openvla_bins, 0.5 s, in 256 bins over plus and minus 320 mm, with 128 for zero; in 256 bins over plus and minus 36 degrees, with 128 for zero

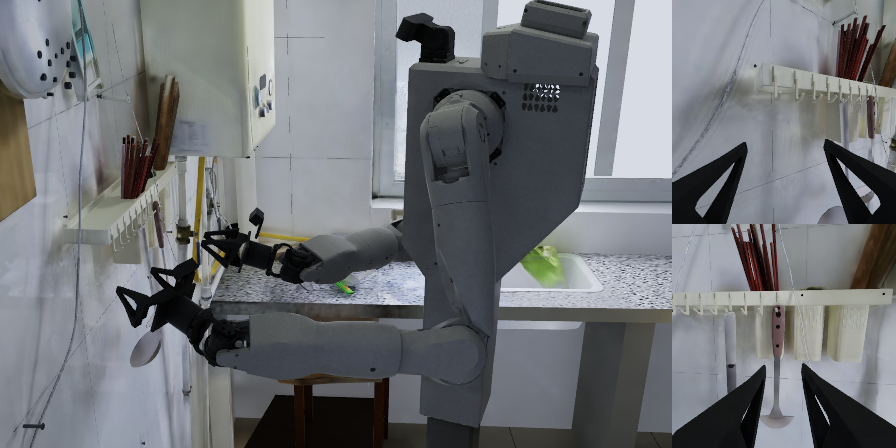R -290 37 1628, -94 -30 -16, -5 -35 94, 42. L -371 110 1358, -81 -50 29, 48 -30 82, 89. Camera 1078, 0 -94 -34

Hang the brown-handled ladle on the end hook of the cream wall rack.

done
